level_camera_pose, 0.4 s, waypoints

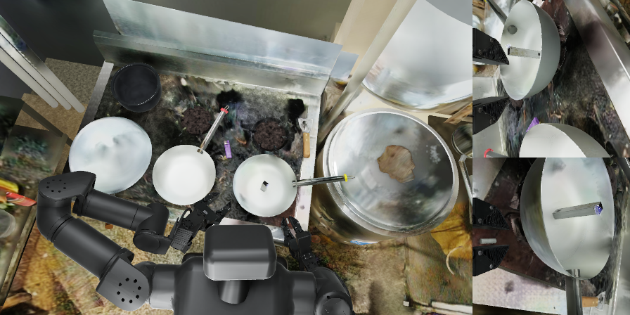R 211 1295 188, -22 57 79, 96 0 27, 22. L -43 1145 235, 44 70 55, -78 0 62, 44. Camera 1327, 0 95 33, 100 0 0
R553824297478557579596500527022 L489786309544570555422500562044

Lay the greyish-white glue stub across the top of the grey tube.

R552827297478557579596500527020 L489786309543571556421501561046
